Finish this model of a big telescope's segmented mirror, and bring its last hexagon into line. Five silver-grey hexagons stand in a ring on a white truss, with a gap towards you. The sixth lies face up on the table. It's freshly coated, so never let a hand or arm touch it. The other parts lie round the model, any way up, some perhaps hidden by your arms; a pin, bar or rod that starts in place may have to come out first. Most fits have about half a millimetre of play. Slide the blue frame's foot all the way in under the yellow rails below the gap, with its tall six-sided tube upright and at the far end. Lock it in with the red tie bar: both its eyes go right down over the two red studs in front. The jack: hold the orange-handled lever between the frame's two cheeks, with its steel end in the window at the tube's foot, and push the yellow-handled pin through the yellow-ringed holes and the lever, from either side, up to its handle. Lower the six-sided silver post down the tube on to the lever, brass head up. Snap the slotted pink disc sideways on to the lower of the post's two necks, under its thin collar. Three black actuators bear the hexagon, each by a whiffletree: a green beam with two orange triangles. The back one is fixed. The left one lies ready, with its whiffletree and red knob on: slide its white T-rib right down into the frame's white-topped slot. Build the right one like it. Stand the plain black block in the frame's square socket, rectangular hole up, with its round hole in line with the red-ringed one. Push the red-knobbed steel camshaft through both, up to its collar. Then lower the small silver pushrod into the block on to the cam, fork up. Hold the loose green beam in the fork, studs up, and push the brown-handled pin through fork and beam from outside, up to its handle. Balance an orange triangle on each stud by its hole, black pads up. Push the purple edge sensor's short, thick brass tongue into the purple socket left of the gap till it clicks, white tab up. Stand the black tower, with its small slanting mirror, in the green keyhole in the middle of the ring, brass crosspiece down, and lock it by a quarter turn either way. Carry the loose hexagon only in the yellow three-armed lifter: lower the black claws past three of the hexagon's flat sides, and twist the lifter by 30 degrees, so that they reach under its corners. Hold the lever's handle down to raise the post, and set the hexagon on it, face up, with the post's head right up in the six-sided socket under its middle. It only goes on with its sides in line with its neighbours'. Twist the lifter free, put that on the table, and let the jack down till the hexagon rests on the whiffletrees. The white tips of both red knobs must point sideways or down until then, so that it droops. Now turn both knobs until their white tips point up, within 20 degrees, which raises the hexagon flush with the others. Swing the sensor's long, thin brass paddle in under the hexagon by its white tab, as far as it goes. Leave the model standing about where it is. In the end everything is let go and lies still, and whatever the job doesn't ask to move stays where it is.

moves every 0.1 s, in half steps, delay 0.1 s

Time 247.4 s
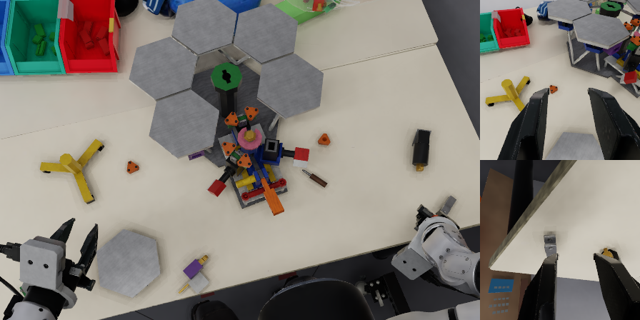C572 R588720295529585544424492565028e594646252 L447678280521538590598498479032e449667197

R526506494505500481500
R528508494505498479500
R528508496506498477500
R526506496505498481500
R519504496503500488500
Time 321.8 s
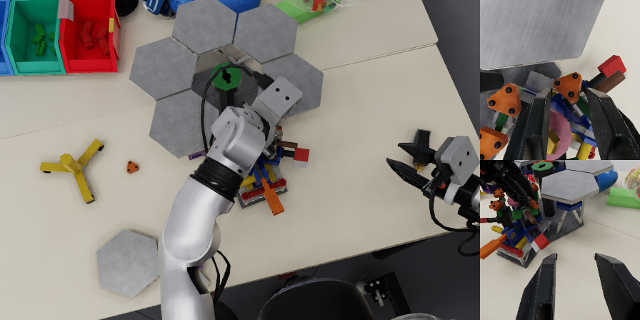C572 R563685312426535557564510576030e601678241 L516701322535587535572499430027e484657270

L485464486
L470454480502498500510
L462456478502496499510
L449462479502492499505
L441466479503488497500
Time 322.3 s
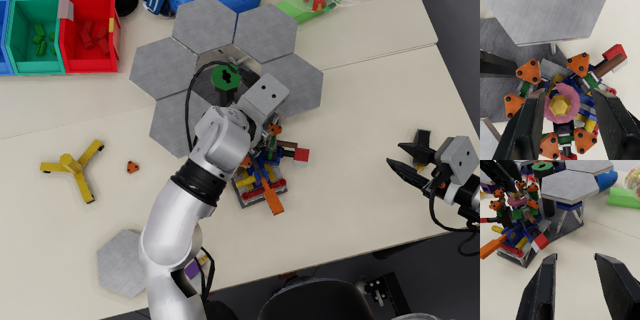C572 R563685312426535557564510576030e601678241 L506692320532586539575502434036e475654267

L436470482503488497500
L435480478502488492500
L432486475500486492500
L433488471500486490500
L459490482501492494500
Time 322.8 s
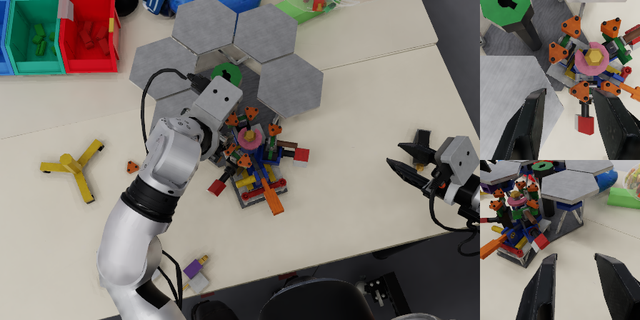C572 R563685312426535557564510576030e601678241 L490687315530584544583500444036e463653261

L460498480502492492500e462496468
L446504475502488492500e455498458
L431508469500484490500
L466508479499492494500
L461516482501490496500
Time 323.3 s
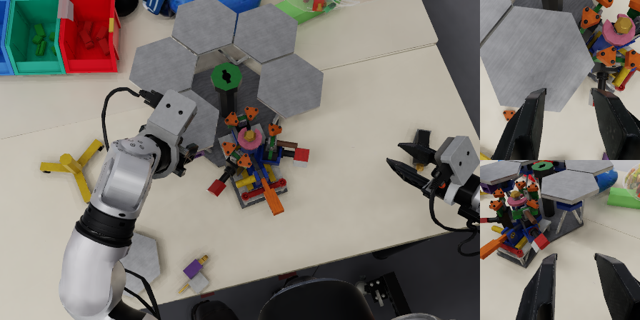C572 R563685312426535557564510576030e601678241 L478687311528583548588498452036e455653253

L447522481501486494500
L448518483503484495500
L455524491503484495500
L452536493501484494500
L460530496501486496500
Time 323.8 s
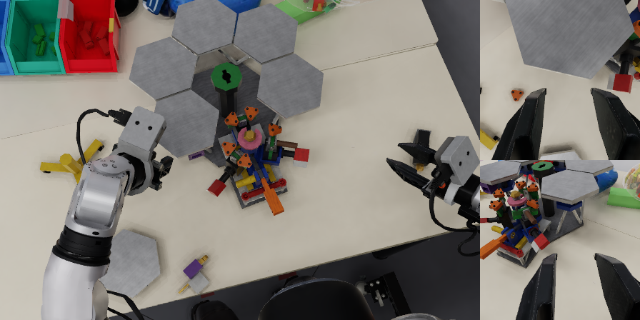C572 R563685312426535557564510576030e601678241 L467694307524583550593495463036e450657248

L467534502501486496500
L465548508499484496500
L457562506495480495500
L456564512496478499500
L460570513494480501500
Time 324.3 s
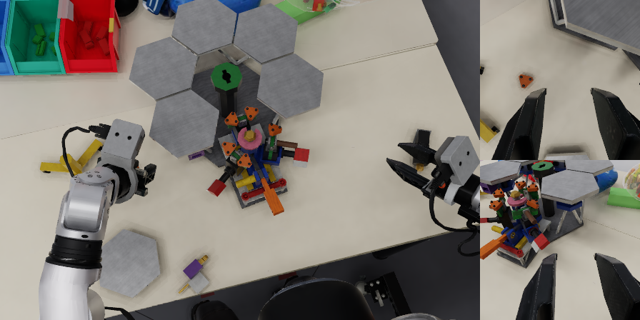C572 R563685312426535557564510576030e601678241 L460706308521584551596492473036e448662246

L462566513495482503500
L467546508497486503500
L470540505499488506500
L472536504499490506500
L474536504499490506500
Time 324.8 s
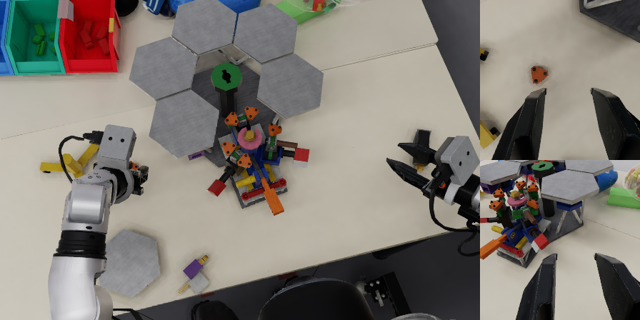C572 R563685312426535557564510576030e601678241 L455717310514586550598494482036e449667248

L476530505499490506500
L481526502499492504500
L482522500499494504500
L484520498499494504500
L485520501499494504500
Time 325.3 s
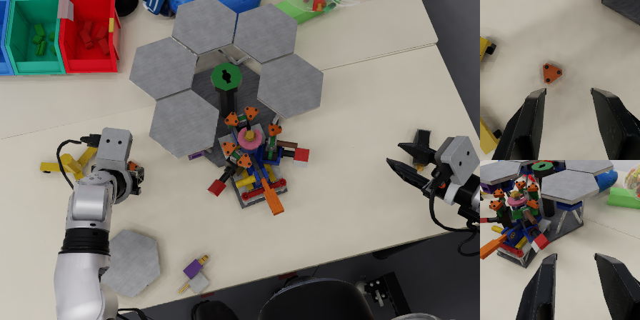C572 R563685312426535557564510576030e601678241 L451722311509586550599497487036e450669249

L486520499
L486518499499496504500
L488514497
L493510496
L495506497
